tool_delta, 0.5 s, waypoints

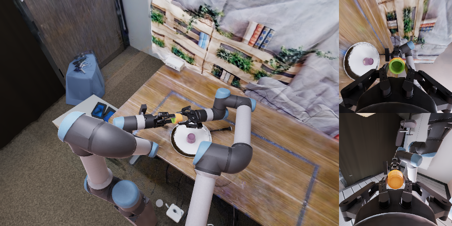R 54 1010 637, -92 -26 -29, 27 10 -96, 46. L 7 993 625, 92 26 28, 28 -96 -3, 51. Camera 1262, 0 83 55, 100 0 0

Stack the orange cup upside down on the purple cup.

R500500483500500500460 L500500500500500500490
